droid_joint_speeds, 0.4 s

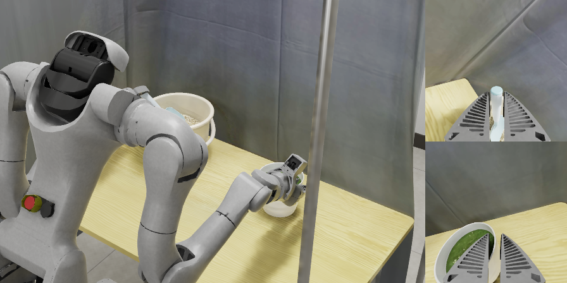R joints -70 3 10 -135 22 -58 -5, 546 -237 112, 85 7 -52, -10 -95 -29, 24. L joints 73 -6 -15 -135 -55 28 28, 566 346 216, 94 19 -29, 35 -62 71, 30. Camera -898 -911 1289, 69 47 -55, 56 -83 0

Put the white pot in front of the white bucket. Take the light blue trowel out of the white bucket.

[0.00, 0.01, -0.01, 0.00, 0.00, 0.00, 0.00, 1.00, 0.01, 0.00, 0.00, 0.01, 0.02, -0.01, -0.03, 1.00]
